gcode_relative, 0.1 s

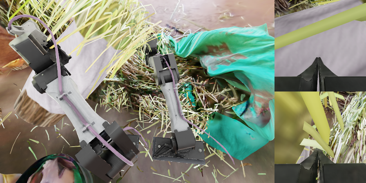R 541 188 183, 23 96 14, 56 -2 -83, 0. L 282 355 410, 86 39 -33, 48 -83 29, 0. Camera -85 2 842, 45 8 -89, 10 -99 -4

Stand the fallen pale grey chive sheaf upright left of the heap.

T1 G91 G1 X1.1 Y0.5 Z10.6 A1.2 B-1.0 C0.0 S0.0
